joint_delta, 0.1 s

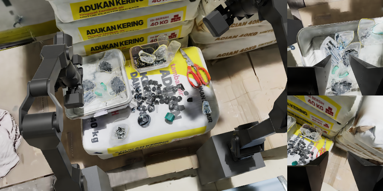R joints 0 86 102 -74 0 -26, 349 -271 379, 52 0 -85, 38 -90 23, 39. L joints -8 113 75 -54 4 -91, 342 205 100, -3 -7 -100, 99 -13 -2, 37. Camera -86 79 1025, 35 -9 -93, -25 -97 0

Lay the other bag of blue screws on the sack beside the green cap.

R500500500500500500501 L537528510500488485501
